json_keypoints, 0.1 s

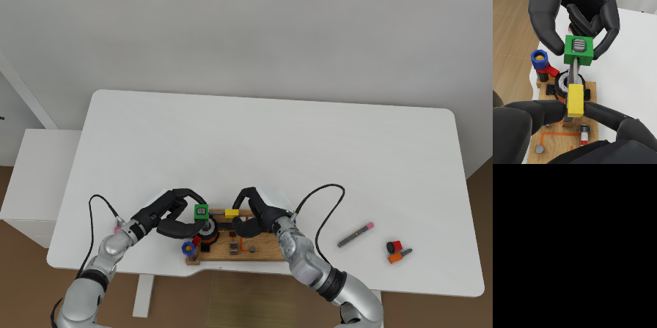R 372 -6 190, 7 71 -70, 99 3 12, 16, tips -11 97 188, -10 127 191, -17 98 120, -37 101 116, -58 103 121. L 375 80 188, 0 -96 -27, 100 2 -4, 37, tips -6 77 200, -5 130 204, 5 92 124, 26 97 121, 46 101 126. Camera -3 -30 1193, 45 0 -89, 0 -100 0
{"right": {"points": [364.6, -91.4, 273.8, 354.7, -6.1, 188.0, 390.1, -5.2, 192.3], "thumb": [-11.1, 96.6, 187.8], "index": [-10.2, 127.2, 190.9], "middle": [-16.9, 97.9, 120.2], "ring": [-37.5, 100.9, 116.2], "little": [-57.9, 102.8, 120.6]}, "left": {"points": [374.9, 195.1, 220.7, 404.0, 80.0, 187.3, 346.9, 79.1, 189.6], "thumb": [-5.8, 77.3, 199.6], "index": [-4.6, 129.6, 204.0], "middle": [5.2, 91.9, 124.5], "ring": [25.5, 97.3, 121.3], "little": [45.5, 100.6, 125.9]}}

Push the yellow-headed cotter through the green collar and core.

{"right": {"points": [365.1, -87.4, 273.4, 363.0, -2.0, 188.6, 382.8, -1.4, 190.9], "thumb": [-11.0, 96.2, 188.1], "index": [-10.3, 127.4, 191.0]}, "left": {"points": [374.7, 193.8, 221.3, 384.6, 78.4, 188.6, 364.6, 78.1, 189.4], "thumb": [-5.8, 77.0, 199.8], "index": [-4.6, 129.2, 203.8]}}
